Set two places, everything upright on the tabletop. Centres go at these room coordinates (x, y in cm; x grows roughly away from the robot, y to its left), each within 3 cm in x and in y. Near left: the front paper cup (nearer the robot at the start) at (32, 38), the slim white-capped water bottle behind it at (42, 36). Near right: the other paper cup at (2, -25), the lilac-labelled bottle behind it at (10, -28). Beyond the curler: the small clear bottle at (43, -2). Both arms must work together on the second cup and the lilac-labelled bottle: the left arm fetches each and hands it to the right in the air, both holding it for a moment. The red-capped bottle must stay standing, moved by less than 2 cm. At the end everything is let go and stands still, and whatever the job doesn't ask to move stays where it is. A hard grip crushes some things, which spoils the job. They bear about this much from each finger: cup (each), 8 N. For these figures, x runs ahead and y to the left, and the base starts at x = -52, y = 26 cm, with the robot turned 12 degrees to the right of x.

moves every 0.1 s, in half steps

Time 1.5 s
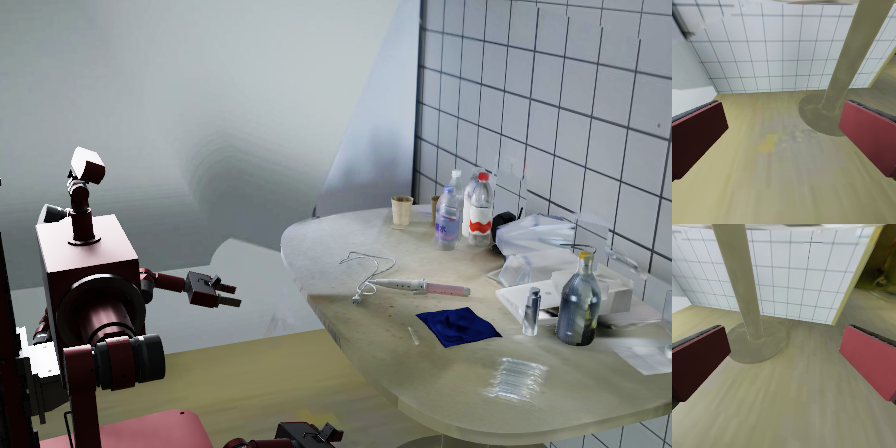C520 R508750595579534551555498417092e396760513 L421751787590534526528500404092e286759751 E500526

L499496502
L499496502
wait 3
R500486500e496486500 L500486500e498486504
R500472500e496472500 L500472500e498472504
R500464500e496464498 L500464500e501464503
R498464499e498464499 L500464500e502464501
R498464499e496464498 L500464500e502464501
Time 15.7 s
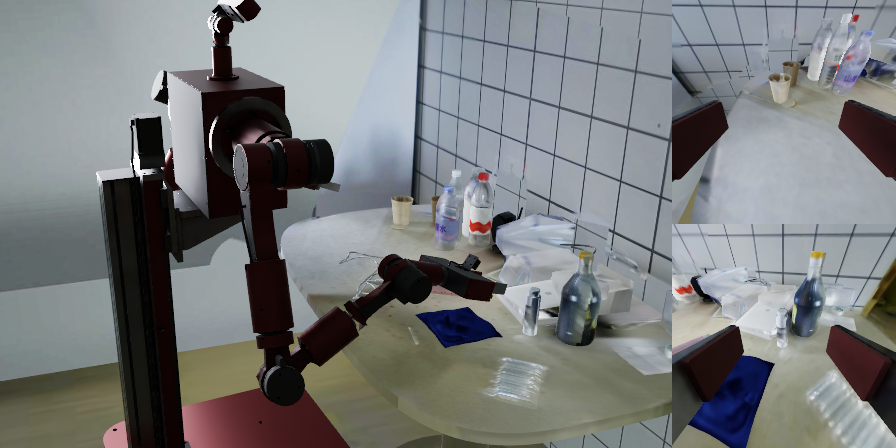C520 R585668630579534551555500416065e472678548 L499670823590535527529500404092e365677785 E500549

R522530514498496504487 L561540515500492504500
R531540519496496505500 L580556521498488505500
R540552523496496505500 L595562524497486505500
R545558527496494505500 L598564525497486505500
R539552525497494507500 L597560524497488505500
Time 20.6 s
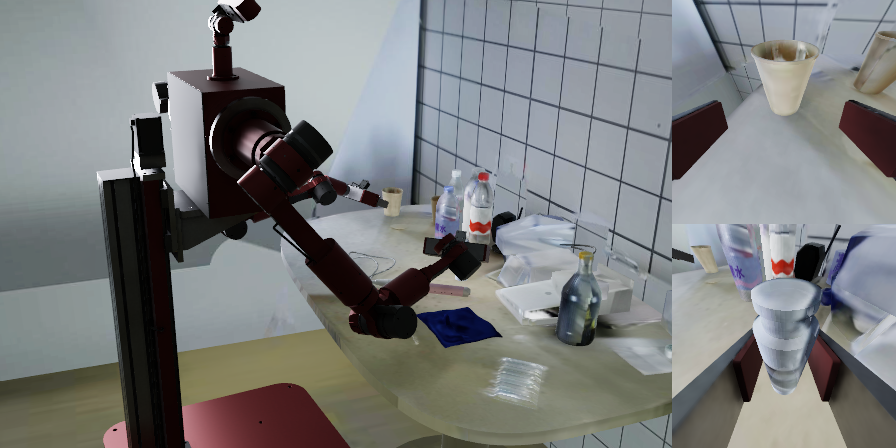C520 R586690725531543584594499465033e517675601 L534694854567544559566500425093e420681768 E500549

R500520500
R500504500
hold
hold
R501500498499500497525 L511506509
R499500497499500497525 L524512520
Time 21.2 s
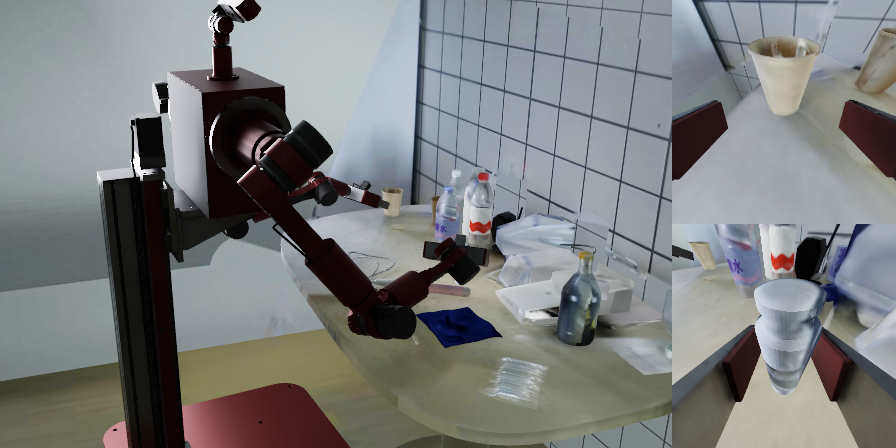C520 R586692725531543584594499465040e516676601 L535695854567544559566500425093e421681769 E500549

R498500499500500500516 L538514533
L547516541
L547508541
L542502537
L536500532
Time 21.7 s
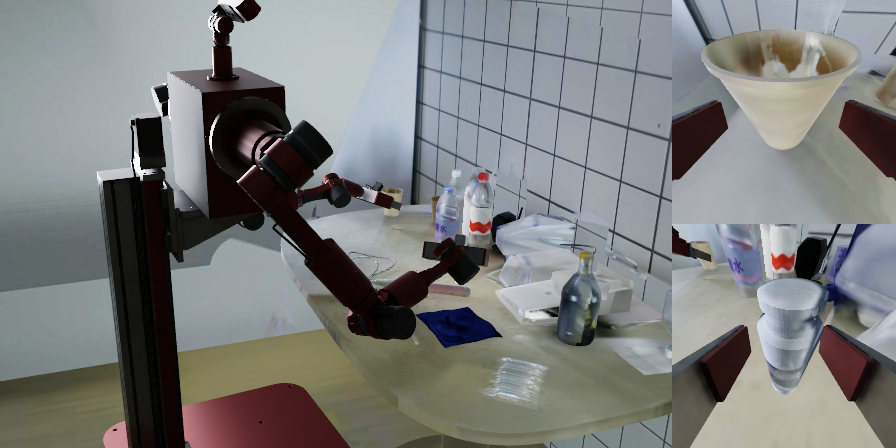C520 R586692725532543584594499465057e516676601 L547699864567544559566500425093e431677777 E500549

L531500528
L519500515501500498477
L506498505501500498477
L502498501500500500485
L503498503500500500491
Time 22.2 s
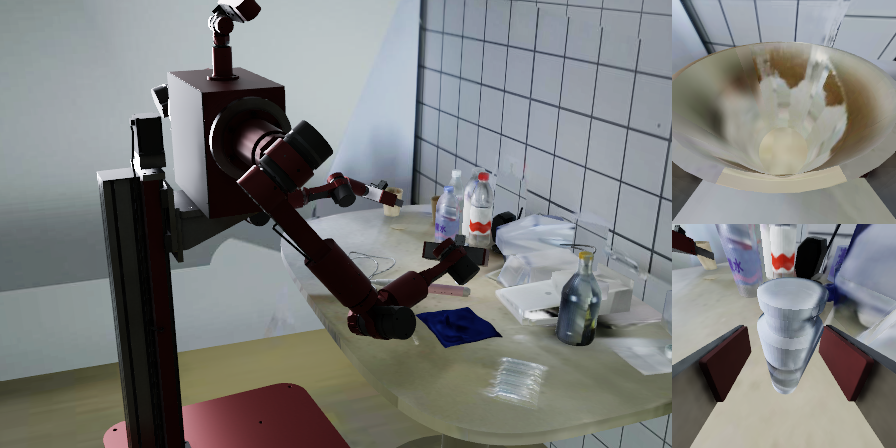C520 R586692725532543584594499465057e516676601 L550698867568543559566500425066e435675780 E500549

hold
hold
hold
hold
R497498488500500500535 L499476497
R493496477501500498535 L499452497502502501500
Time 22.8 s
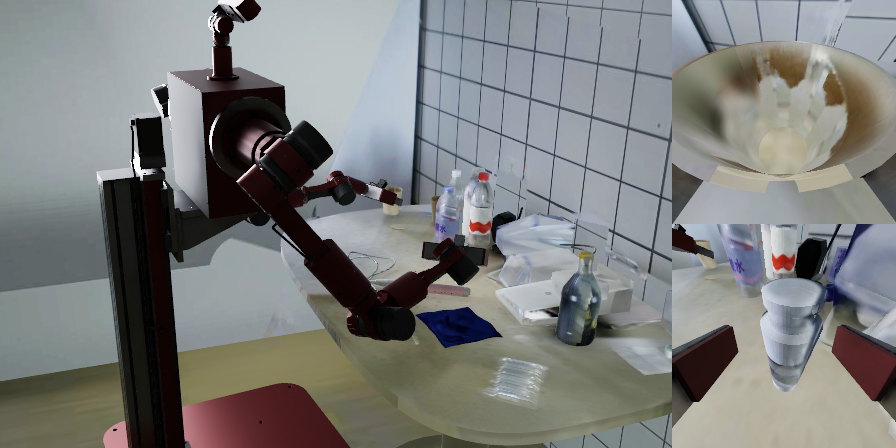C520 R585692724532543585594498466085e515676599 L550696867568544559566500425065e433675780 E500549

R485496460498500499512 L486444474502508501500
R479496444 L472444450500512500500
R466492440503496499500 L453474415499518502500
R451486444505494498500 L442496392499524502500
R435480464508490497500 L433510381497528501500
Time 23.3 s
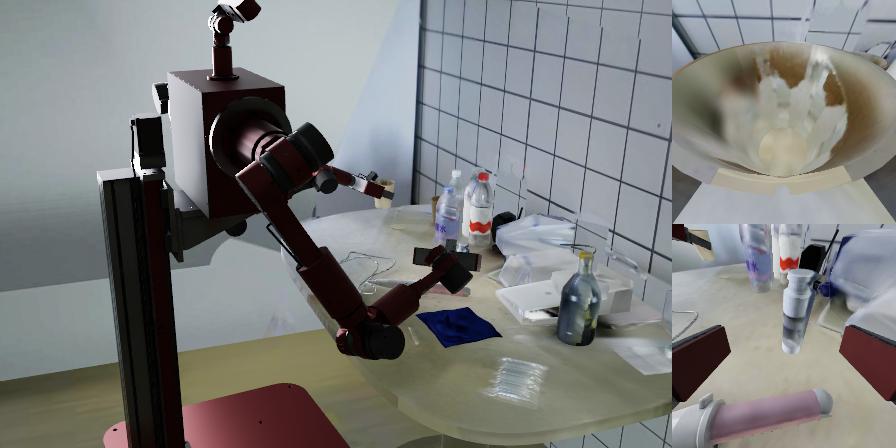C520 R576689711529541587595498469092e509680586 L540686848576543548553500415065e417681779 E500549

R425478481512486497500 L434508380500528500500
R419476489514484498500 L434508380500526500500
R416474492514484498500 L434508380499526502500
R415472494514484498500 L431508381499528502500
R415472494514482498500 L431506381499528502500
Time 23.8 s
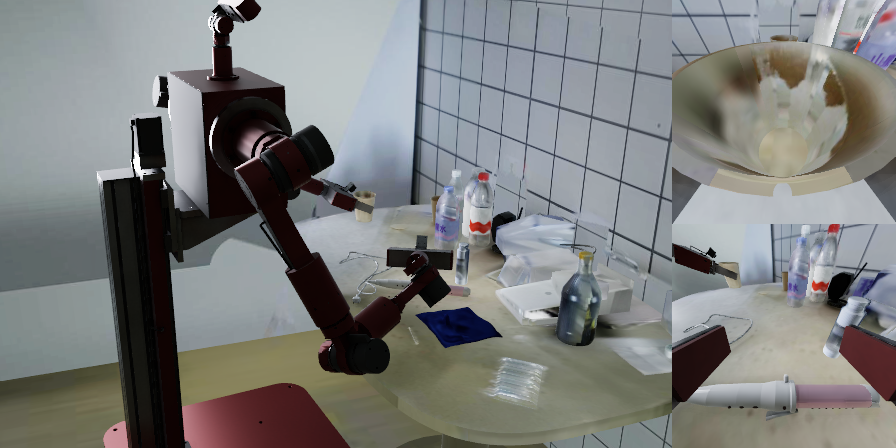C520 R554682708516528594599498483092e501682575 L523687816586543527530500405065e390684775 E500549

R416472492514482498500 L434506380499528502500
R416472492513484500500 L434506380499528502500
R415472494513484500500 L437510388500526500500
R415472494515482500500 L440514396500524500500
R426476495513484501500 L459534431499516502500
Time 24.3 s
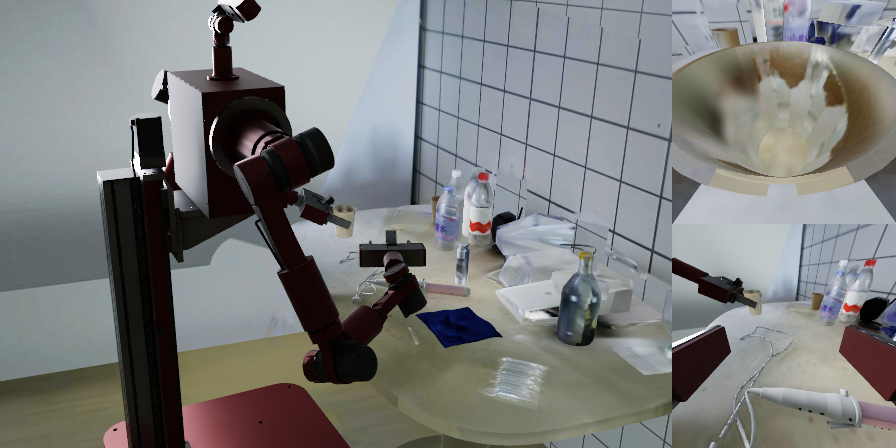C520 R532675707501516599600498499092e494683568 L507690788590544507508500400065e367681771 E500549

R436480495511488501500 L477554463499508502500
R453484496509492500500 L491550485
R467490496505494502500 L495542496
R483494499 L500520500
R496498500 L500504500
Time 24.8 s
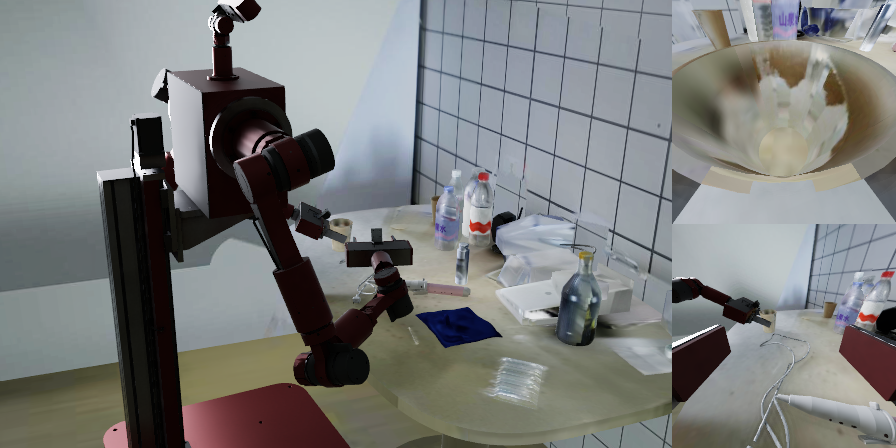C520 R523672706495510599600499505092e490683566 L506699785590543505505500400065e362680770 E500549

hold
hold
L498500499500500500527
L498500499500500500527
L500500500500500500508
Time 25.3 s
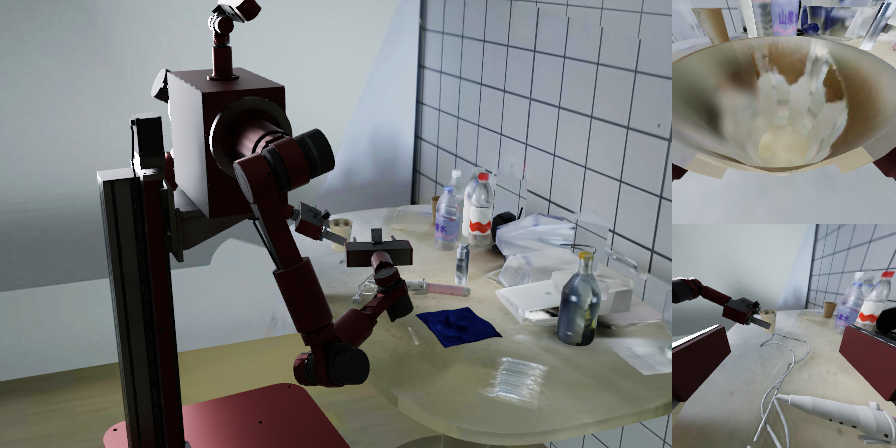C520 R523672706495510599600499505092e490683566 L505699785590544505505500400092e362680770 E500549

L500498500
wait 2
L496480500
L491458500
L511436501499498497500
L530422503499494497500
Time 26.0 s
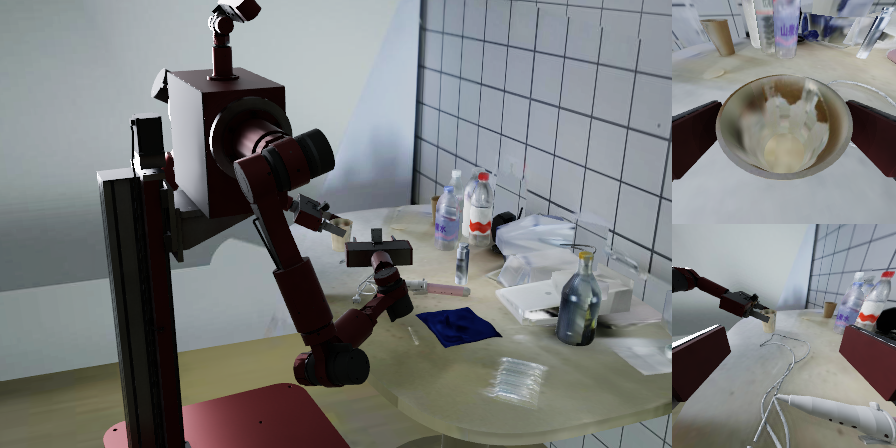C520 R523672706495510599600499505092e490683566 L506690785590544506506500400092e366681769 E500549

L571436504500490496500
L605460506501488494500
L621468500502486492500
L624472493499484493500
L624474484499482493500
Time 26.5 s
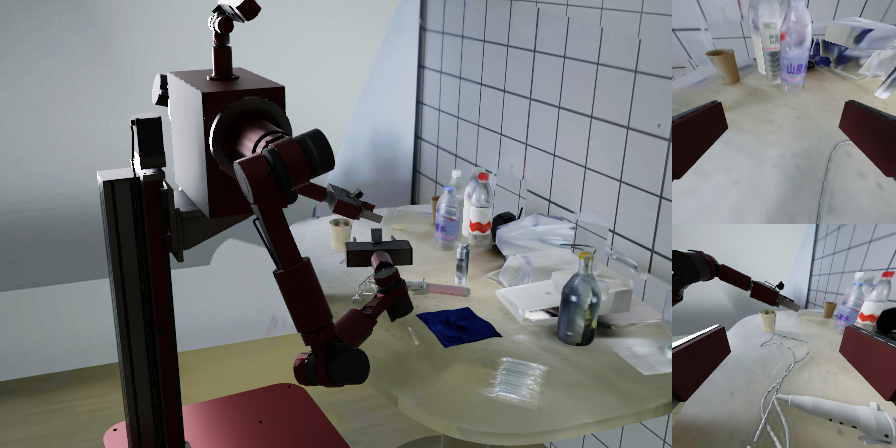C520 R523672706495510599600499505092e490683566 L533681784590539517519500402092e397685755 E500549

L624472480501480494500
L617472475501480494500
L613472475501480494500
L583480481502484496500
L558482485502490496500
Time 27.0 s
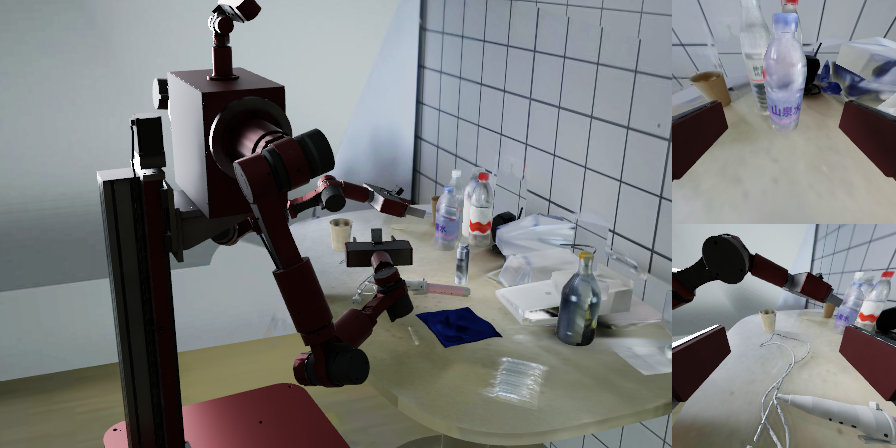C520 R523672706495510599600499505092e490683566 L560675779588535532534500406092e424677734 E500549

L527492493
L508496497
hold
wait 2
L517504510
L536510518
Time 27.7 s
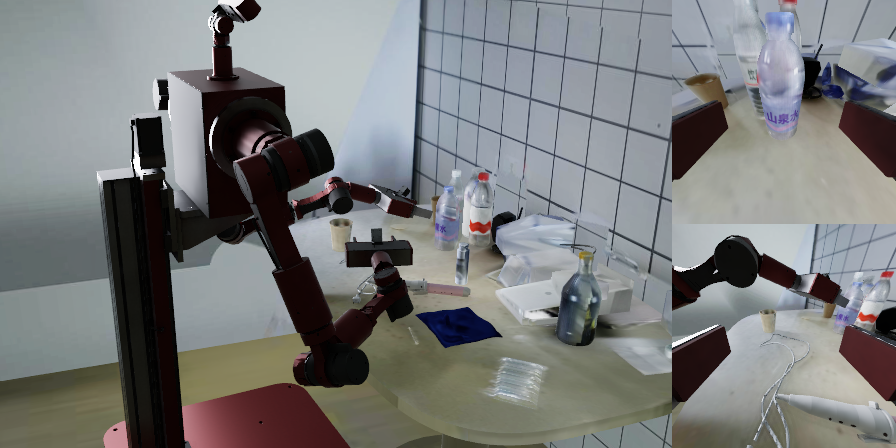C520 R523672706495510599600499505092e490683566 L565676779588534533535500406092e429674732 E500549

L559512529
L574514536
L571506532
L561502526
L552502521
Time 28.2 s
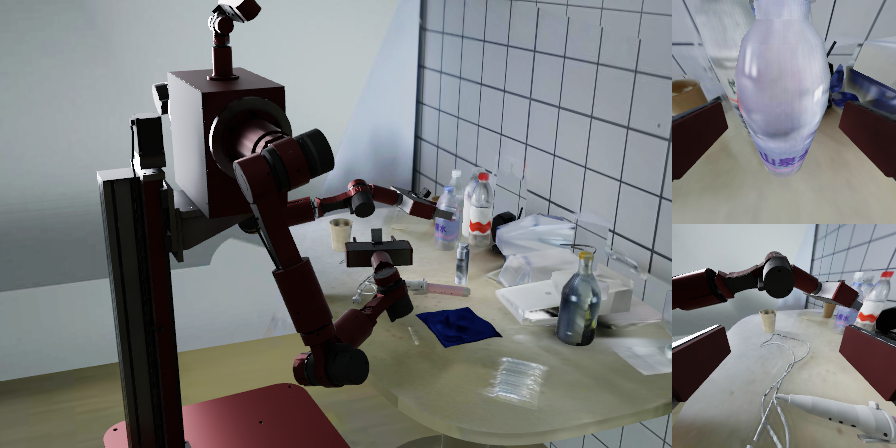C520 R523672706495510599600499505092e490683566 L581679786588534533535500406092e442671740 E500549

L544502518
L525498512500500500460
L509496504500500500460
L502498501500500500460
L500500500500500500460
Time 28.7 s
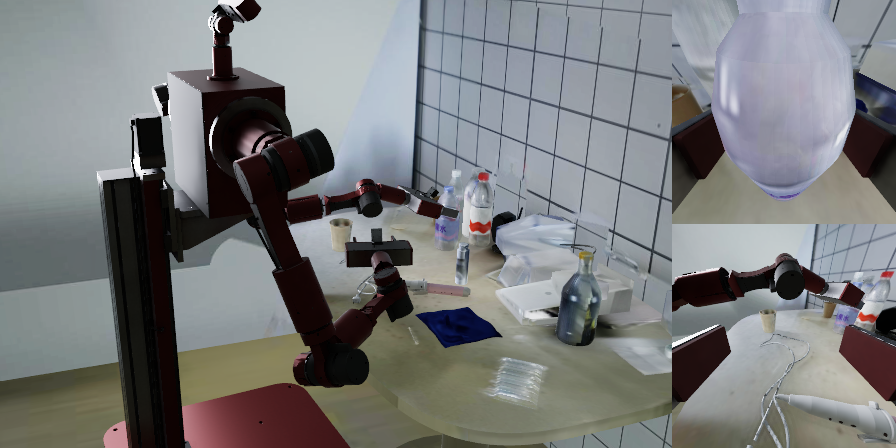C520 R523672706495510599600499505092e490683566 L586679788588534533535500406070e446669743 E500549

L499500502500500500460
hold
L500478500
L499454497
L483440484500510500490
L471430467500520500490
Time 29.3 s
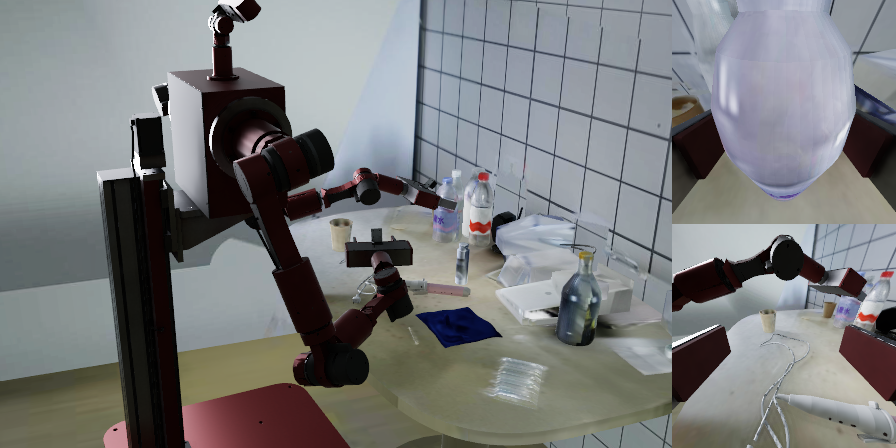C520 R523672706495510599600499505092e489683566 L583671786589536529531500405070e445670747 E500549

L444452444500534500490
L425474424499546497490
L413486416500550500490
L409488415499552502490
L410484413500552500490
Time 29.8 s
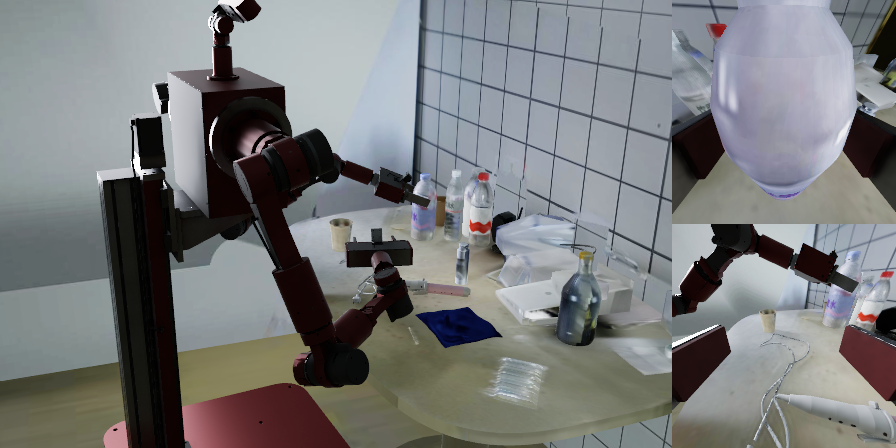C520 R523672706495510599600499505092e489683566 L563664766593535489489499401070e428679771 E500549

L407484414500552500490
L407482414500552500490
L409482415500554500490
L408482416500554500490
L408480416500552500490
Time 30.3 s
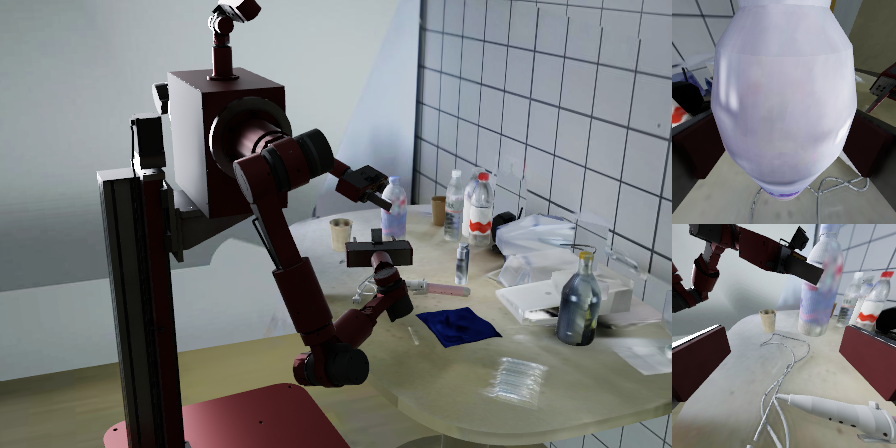C520 R523672706495510599600499505092e490683566 L539660743577535446443499418070e418675801 E500549

L412480418500550500490
L417480422500548500490
L436486442500536500490
L457488460500526500490
L478494481500512500490
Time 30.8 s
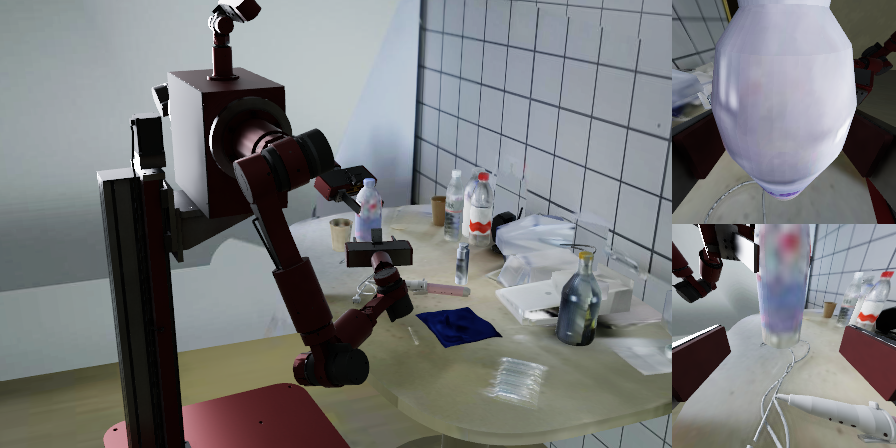C520 R523672706495510599600499505092e489683566 L522656727554535424419499442070e420667816 E500549

L495496496
hold
hold
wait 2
R497500521
R493502541
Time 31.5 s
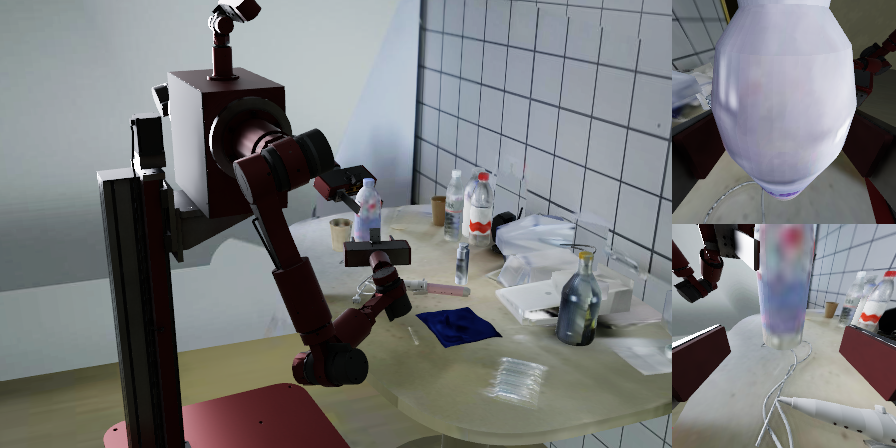C520 R522672708495510599600499505092e489684569 L521656727554536424419499442070e420666816 E500549

R489502563
R488500580
R491498577
R494496566
R495496555
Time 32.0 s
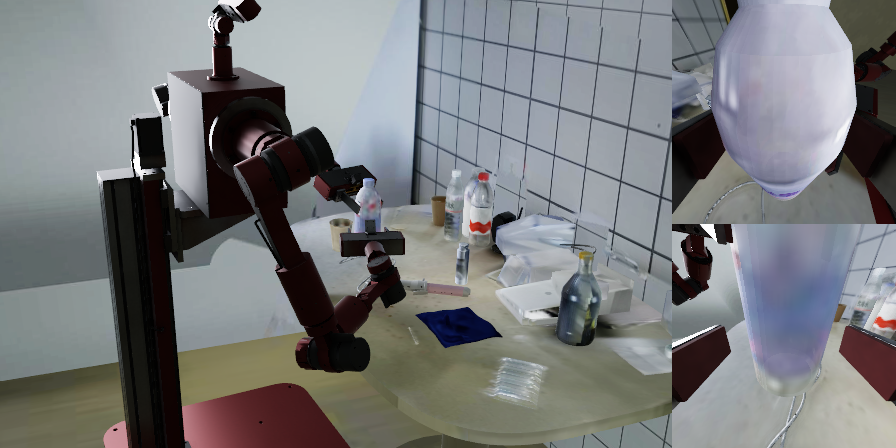C520 R520673726495510599600499505092e490685584 L522656727554535424419499442070e420666816 E500549

R495496548
R498498528502500501460
R499498511502500501460
R499500502500498500460
R500500500500498500460
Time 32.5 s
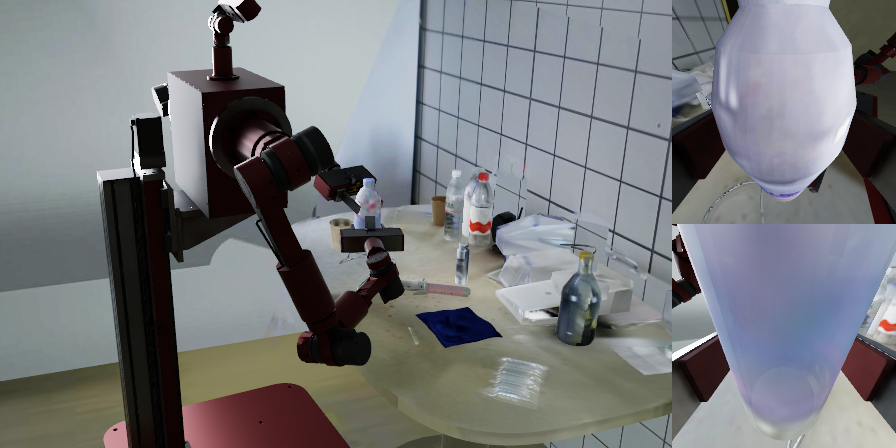C520 R520672731495509599600499505072e490685589 L521656727554535424419499442070e420666816 E500549

R498500499500500500460
hold
hold
hold
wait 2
L499498502501500498523
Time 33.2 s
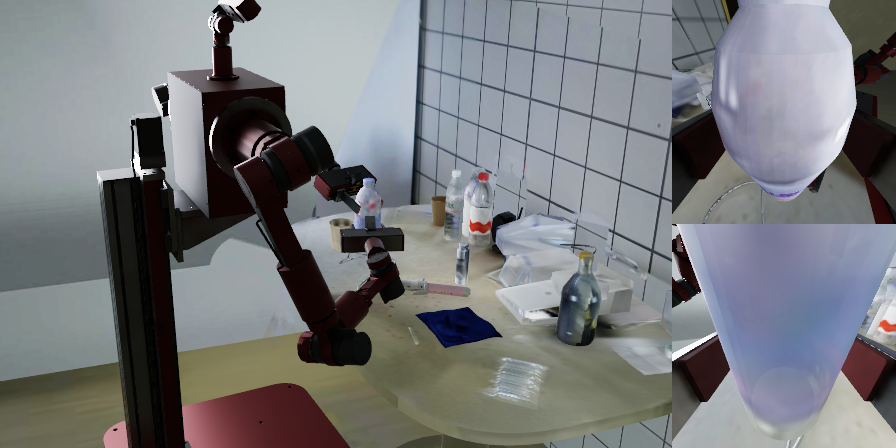C520 R520673731495510599600499505072e491685589 L522656727554535424419500442074e420666817 E500549

L497498501501500498523
L497500501500500500515
hold
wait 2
R502496477 L487498518
R503494455 L475494535
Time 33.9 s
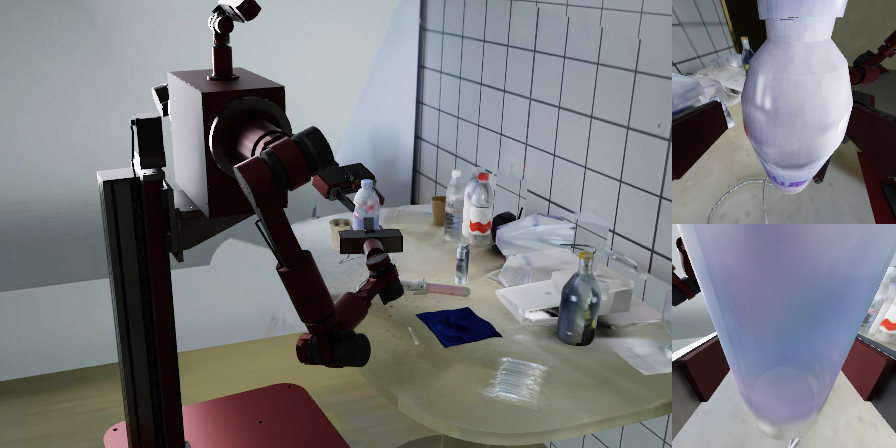C520 R519673728494510599600499506072e489685585 L520655729555534424419500442093e417665819 E500549

R511496417500504500490 L466498566500496500500
R518498387498506499490 L462502588501492503500
R533508374498516499490 L495518599501480503500
R544518375500524500490 L530532602502470501500
R550520376500528500490 L547542603503464503500
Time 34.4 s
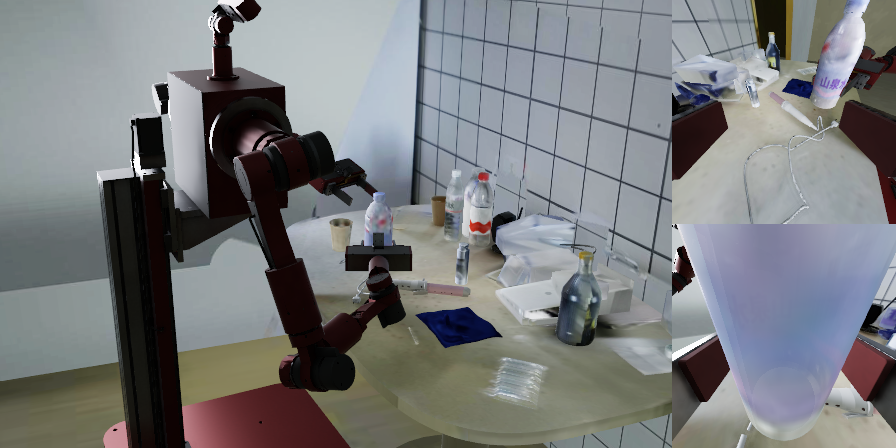C520 R527674699508510599600499492072e481682561 L519658753567535434430500429093e403662826 E500549

R550520376499528502490 L555542606503462503500
R550520378499528502490 L557542605503462503500
R550520378498528499490 L557544605501460503500
R548520377498528499490 L557542605502460501500
R549520375499528502490 L555542605501460503500
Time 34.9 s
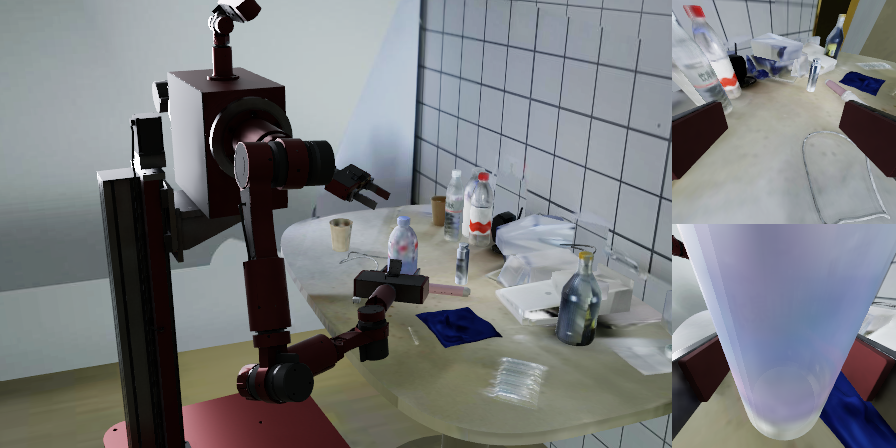C520 R541679667533510594594498467072e464674541 L535670781585538463460500408093e400669816 E500549

R550520376501528503490 L556542607501460503500
R548520377501528503490 L557542605501462503500
R548520377501528503490 L555540605501462503500
R547520379499528502490 L557538605501460503500
R545524387499526502490 L557540605501460503500
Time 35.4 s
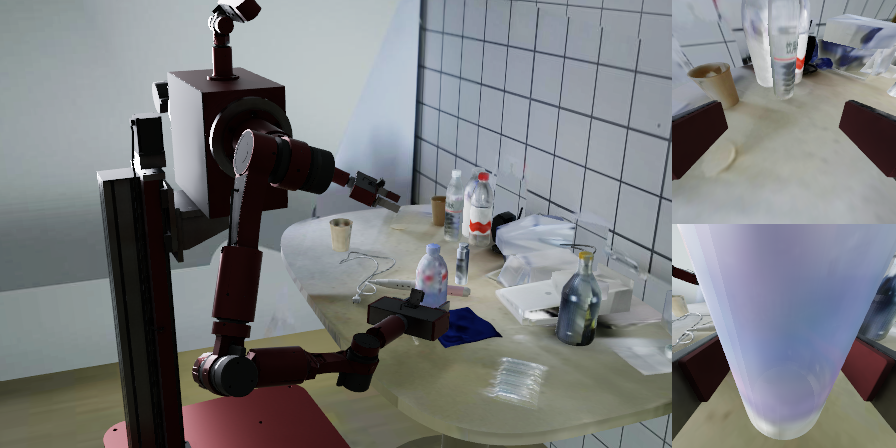C520 R555684634556510582583498444072e445667537 L550682810591542496495500400093e409676800 E500549

R542528394501524503490 L557538605501460503500
R527542431502516501490 L555536600499462502500
R511554466500508500490 L553534595499464502500
R503548488 L540524571499474502500
R502538496 L529514548499482502500
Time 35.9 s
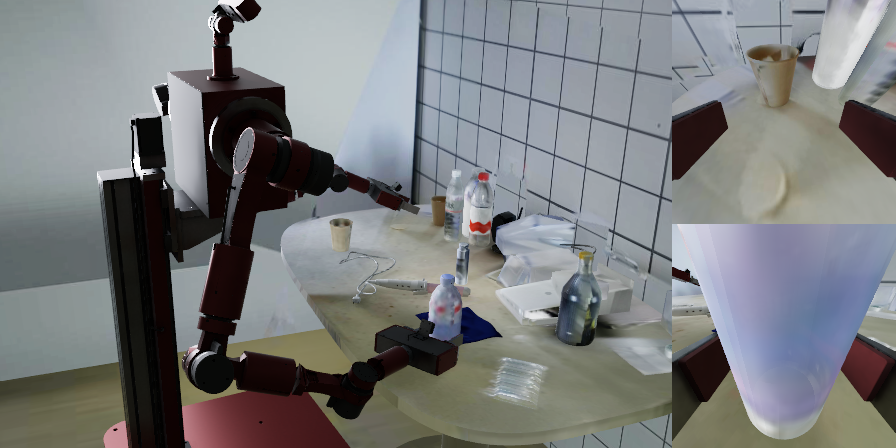C520 R560695621565511576576499435072e439668544 L563691832587544523525500403093e427677787 E500549

R500520500 L513506524500490500500
R499504502 L505500504
hold
hold
hold
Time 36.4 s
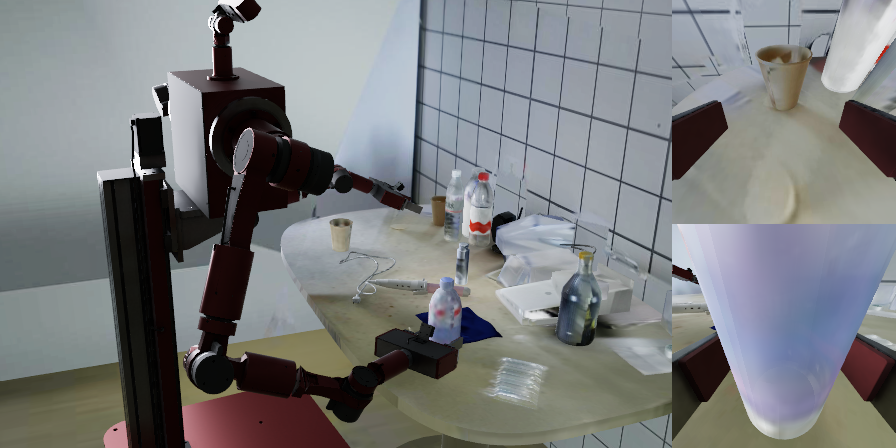C520 R560696621565510576576498435072e439669545 L564691834586544525528500404093e431676785 E500549

R498500499502500501521 L519504506
R498500499502500501521 L541508512
R498500499500500500513 L564510518
L580512523
L576504521
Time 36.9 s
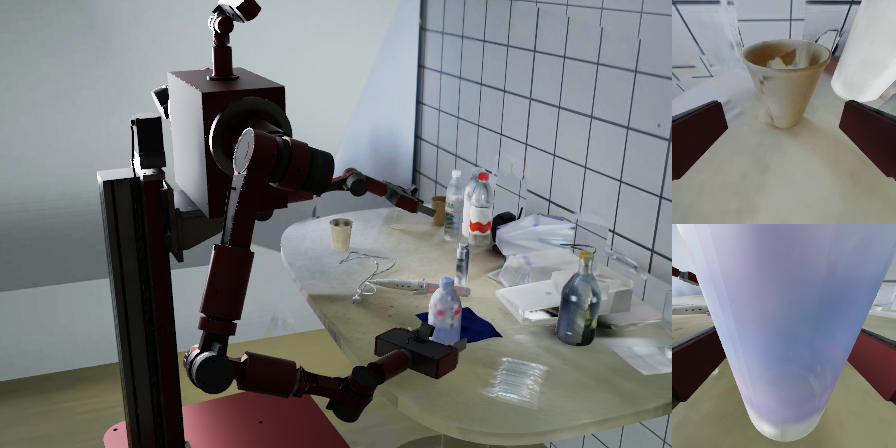C520 R560696621564510576576499435092e439669546 L577695838586544525528500404093e441670788 E500549

L566500519
L554500516
L547500513
L530498507500502500482
L512496503500502500482
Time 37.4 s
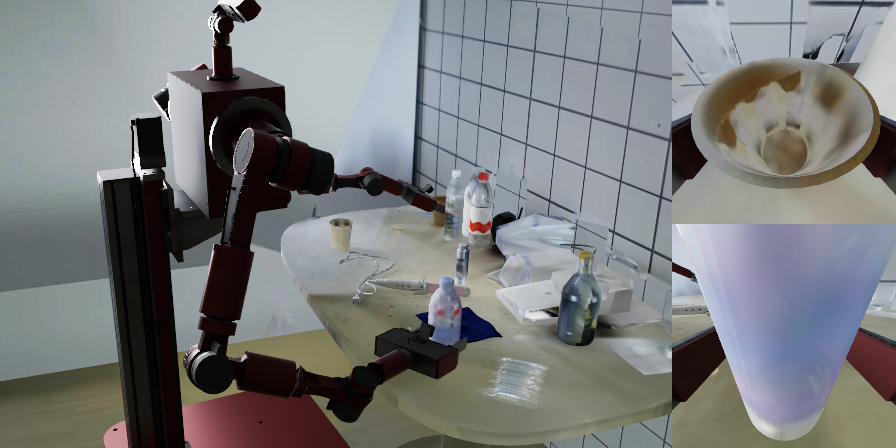C520 R560696621565510576576499435092e439669546 L589695842586544525528500404079e453661791 E500549

L504496502500500500487
L502500501500500500491
hold
hold
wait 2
L500500500500500500504
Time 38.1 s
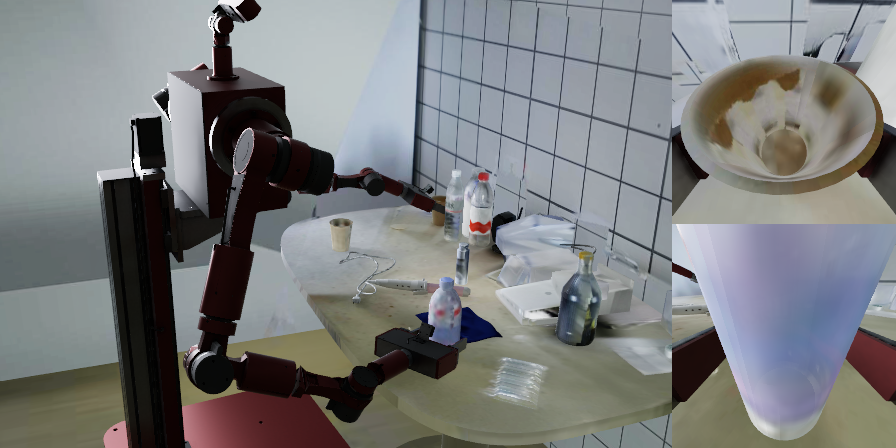C520 R560696621565510576576499435092e439669546 L589696842586544525528500404070e453661792 E500549

hold
L500498500500500500495
L500498500500500500494
hold
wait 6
R487494485 L500478500
